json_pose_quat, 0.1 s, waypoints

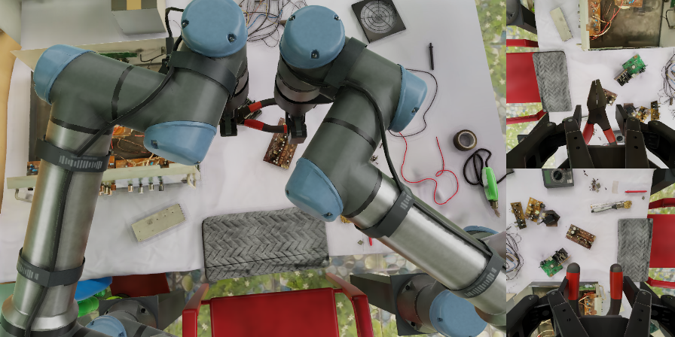R 425 -41 439, 0 0 -100, -100 0 0, 72. L 430 75 468, -1 0 -100, 100 -2 -1, 48. Camera 171 52 1222, 20 -2 -98, -8 -100 0
{"right": {"position": [0.425, -0.041, 0.439], "rotation": [0.001, 0.706, -0.708, 0.001], "gripper": 0.072}, "left": {"position": [0.430, 0.075, 0.468], "rotation": [0.004, -0.713, -0.702, 0.002], "gripper": 0.048}}

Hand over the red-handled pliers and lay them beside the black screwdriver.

{"right": {"position": [0.425, -0.040, 0.440], "rotation": [0.001, 0.707, -0.707, 0.001], "gripper": 0.031}, "left": {"position": [0.429, 0.076, 0.468], "rotation": [0.003, -0.713, -0.701, 0.002]}}
